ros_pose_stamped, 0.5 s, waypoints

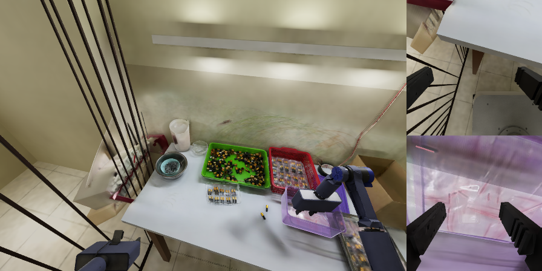R 500 -457 30, -1 1 -100, -7 -100 -1, 52. L 377 274 74, 60 -1 -80, 1 -100 2, 82. Base. Camera 173 -1 766, 75 -1 -66, 0 -100 1
right_pose: {position: {x: 0.5004, y: -0.4566, z: 0.0300}, orientation: {x: -0.999, y: 0.037, z: 0.003, w: 0.003}}
right_gripper: {position: 0.0518}
left_pose: {position: {x: 0.3770, y: 0.2744, z: 0.0741}, orientation: {x: 0.949, y: 0.007, z: 0.314, w: 0.009}}
left_gripper: {position: 0.0820}
base: {forward: 0.0000, left: 0.0000, turn_left: 0.000}

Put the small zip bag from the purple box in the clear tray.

right_pose: {position: {x: 0.4998, y: -0.4575, z: 0.0147}, orientation: {x: -1.000, y: 0.018, z: 0.001, w: 0.004}}
right_gripper: {position: 0.0510}
left_pose: {position: {x: 0.3771, y: 0.2743, z: 0.0741}, orientation: {x: 0.949, y: 0.007, z: 0.314, w: 0.010}}
base: {forward: -0.0001, left: 0.0000, turn_left: 0.000}
